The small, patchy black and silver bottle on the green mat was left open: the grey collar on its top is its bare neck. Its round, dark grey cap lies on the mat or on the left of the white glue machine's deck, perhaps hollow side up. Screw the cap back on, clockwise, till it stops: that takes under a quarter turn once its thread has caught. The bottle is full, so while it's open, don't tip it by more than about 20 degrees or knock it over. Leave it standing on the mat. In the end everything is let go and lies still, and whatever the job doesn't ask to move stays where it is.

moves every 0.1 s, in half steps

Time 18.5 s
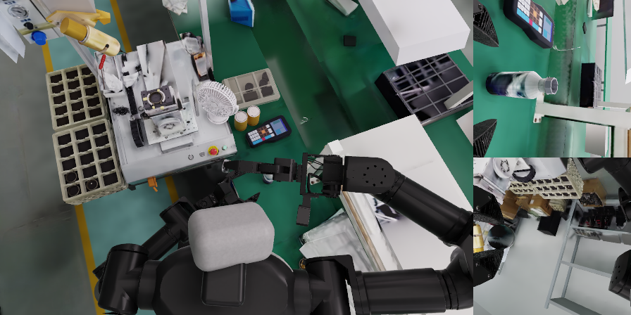C570 R499688314403520517477406476033e625660251 L527799333581534548551500414092e414757243

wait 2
R502508508498502496490e497496504
R512536532491508487490e491488514
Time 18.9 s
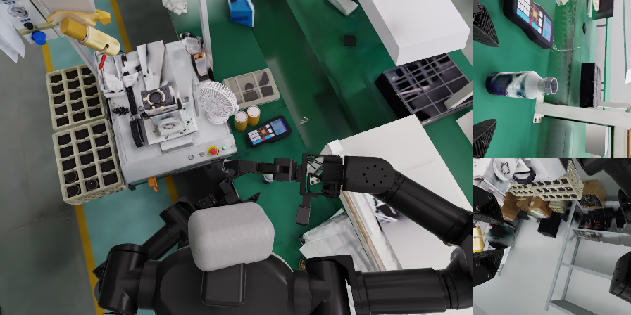C570 R499689314404521517476406476033e625660251 L527799333581534548551500414092e414757243

R525574561484514474490e484476529
R542610584478520462490e475470547
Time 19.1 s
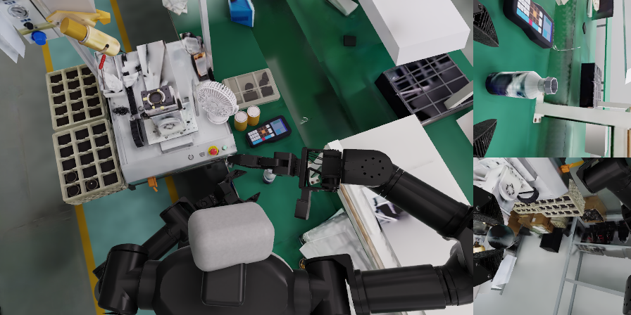C570 R503699322409534521462409485033e622657255 L527799333581534548551500414092e414757243

R558640594473522453490e467468562
R572660595469522446490e457470577
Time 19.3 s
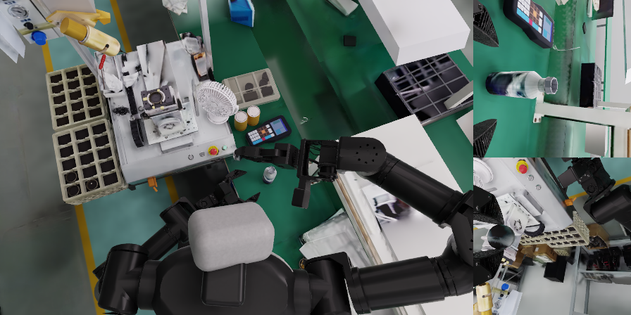C570 R509714332418552524446416498033e619653261 L527799333581534548551500414092e414757243

R585674584464522440490e447478589
R590674568463520438490e440488597
